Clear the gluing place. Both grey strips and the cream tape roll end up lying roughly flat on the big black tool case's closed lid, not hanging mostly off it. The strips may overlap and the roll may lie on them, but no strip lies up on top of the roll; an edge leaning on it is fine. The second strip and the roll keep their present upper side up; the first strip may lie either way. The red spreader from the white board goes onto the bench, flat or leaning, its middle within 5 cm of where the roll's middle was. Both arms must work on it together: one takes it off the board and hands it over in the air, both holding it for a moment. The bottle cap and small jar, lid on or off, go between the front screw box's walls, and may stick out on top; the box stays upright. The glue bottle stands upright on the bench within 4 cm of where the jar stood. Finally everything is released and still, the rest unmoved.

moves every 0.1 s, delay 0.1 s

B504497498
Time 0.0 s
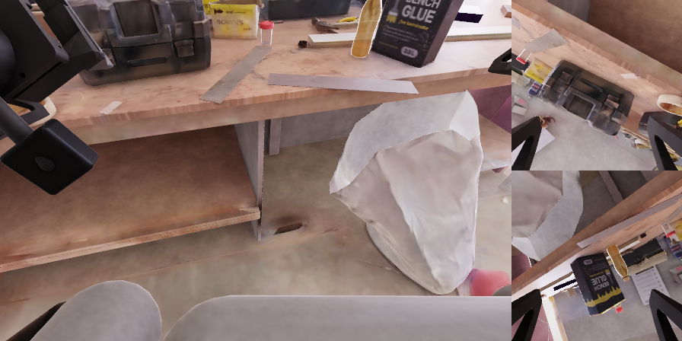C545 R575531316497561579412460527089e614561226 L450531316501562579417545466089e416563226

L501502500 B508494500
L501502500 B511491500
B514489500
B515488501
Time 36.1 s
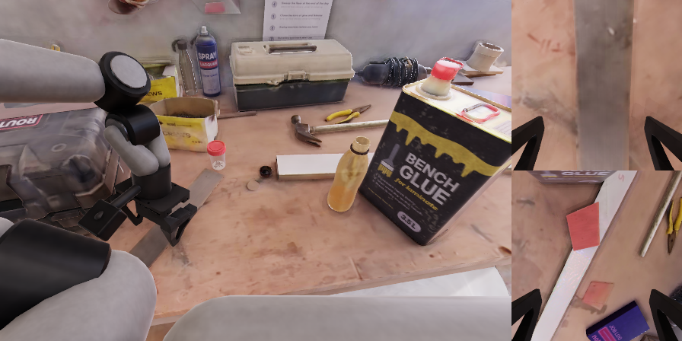C545 R614532347481598509452482586089e594486266 L457602304486596477412498547085e421512269

L494498495
L494498496
L495497496501501499500
L496497499
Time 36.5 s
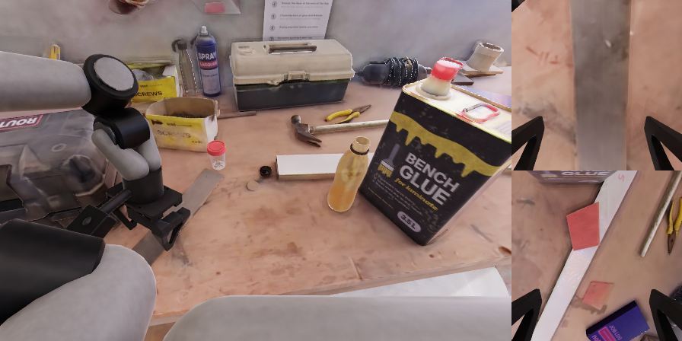C545 R614532347481598509452482586089e594486266 L455602302488596477412500547085e418515266

L499498500
hold
hold
hold
hold
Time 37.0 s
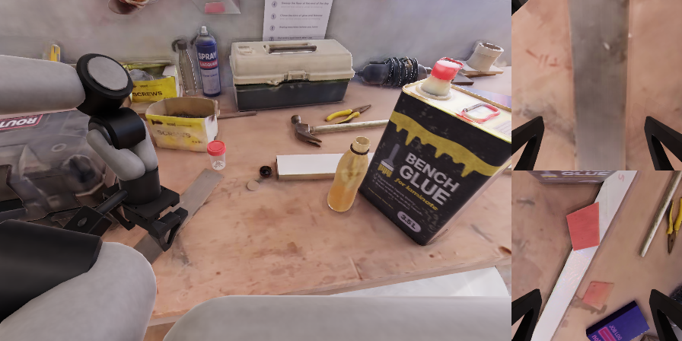C545 R614532347481598509452482586089e594486266 L454602302489597477412501548085e417516265

hold
hold
hold
L507499510500500503500
L513500518501500505500
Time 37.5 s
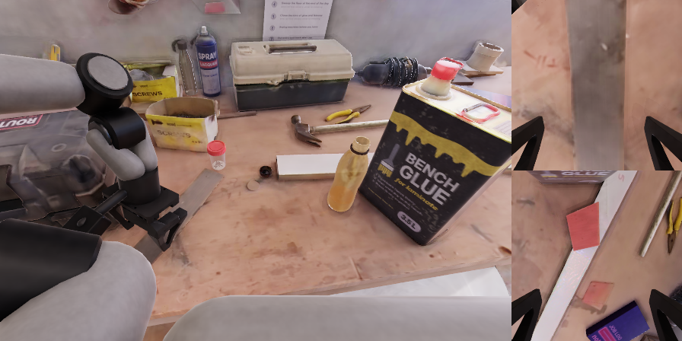C545 R614532347480598509451482586089e594486266 L454602302487597478412499548085e418515266

L515501518500499505500
L511503509
L508501509
L507500510499499497500
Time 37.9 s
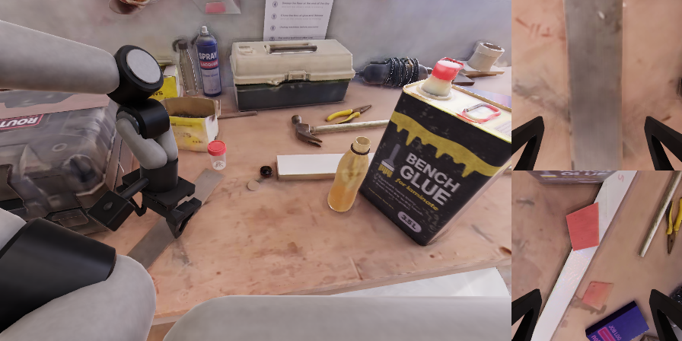C545 R616530355481598509452482586089e596484274 L460599317480596480413492548085e427507282

L506500509499498496500
L505501506498499497500
L504500506498499497500
L504500506498500497500
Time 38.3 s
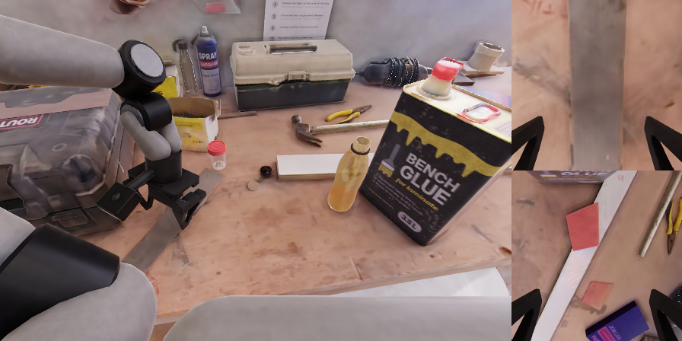C545 R616530355481598509452482586089e596484274 L462599321485596479411496546085e428509284

L503500506
L504500505499499498500e506496506
L502500503e505495504
L502500502
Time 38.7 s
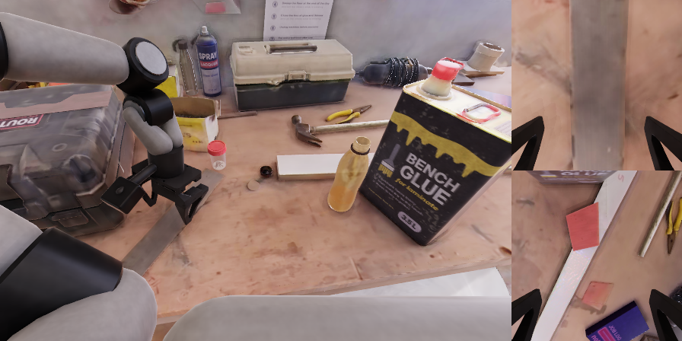C545 R616530355481598509452482586089e596484274 L463599323487597477411499546085e429509286

hold
hold
hold
hold
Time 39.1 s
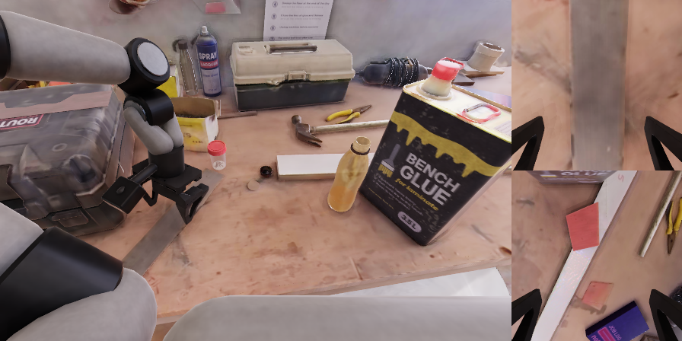C545 R616530355481598509452482586089e596484274 L463599323487597477411499546085e430509286

hold
hold
hold
L498500487499501502500
L497501474498501504500
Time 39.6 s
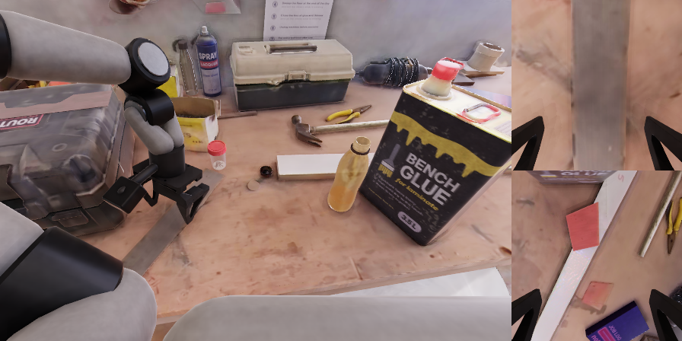C545 R616530355481598509452482586089e596484274 L463600323487597477411499546085e430509286

L498499479499501504500
L495496486501499500500
L491496487
L492497484500499498500
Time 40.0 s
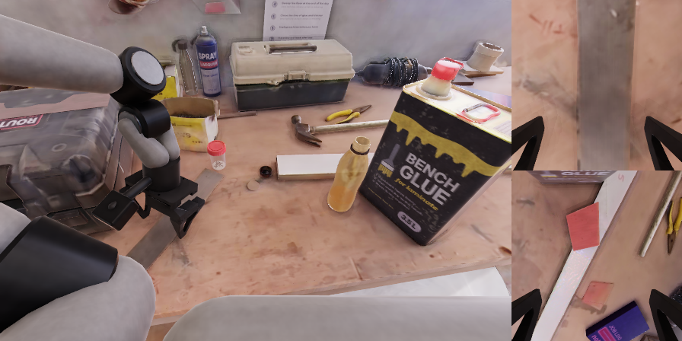C545 R616530355481598509452482586089e596484274 L461600315485596476411497545085e428506282

L491497490501501499500
L491497492
L493498493501502499500
L494498494
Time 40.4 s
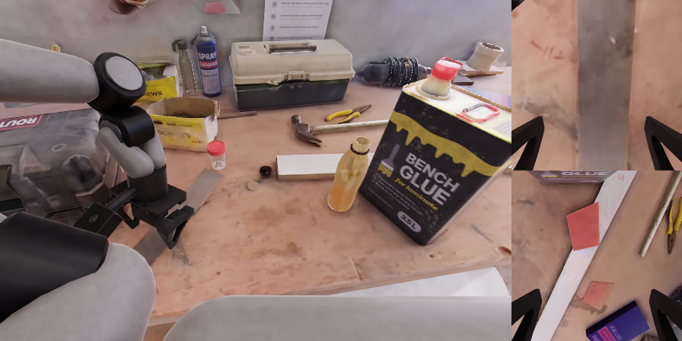C545 R616530355481598509452482586089e596484274 L458600311487596476411499545085e423508276

L494498495
L494498495501502500500
L494498495
L495498495501502499500
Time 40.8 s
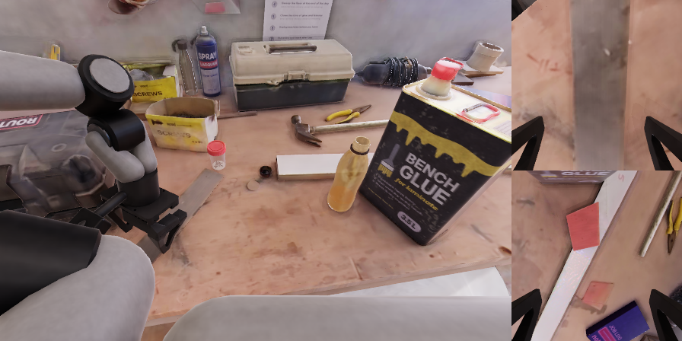C545 R616530355481598509452482586089e596484274 L455600309487596477411500546085e420510273

L497498498
L499498500
hold
L499498500
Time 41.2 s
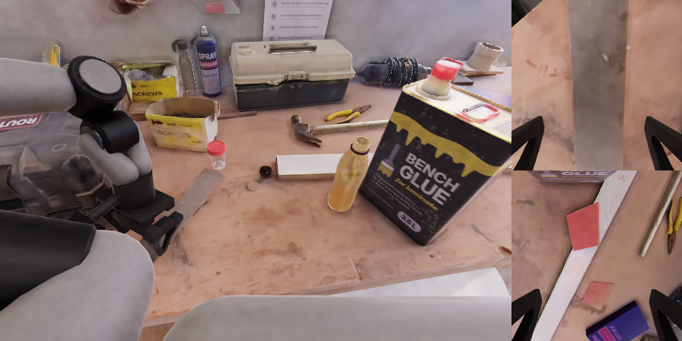C545 R616530355481598509452482586089e596484274 L455599308489597477412501547085e418512271

L499498499
hold
hold
hold
hold
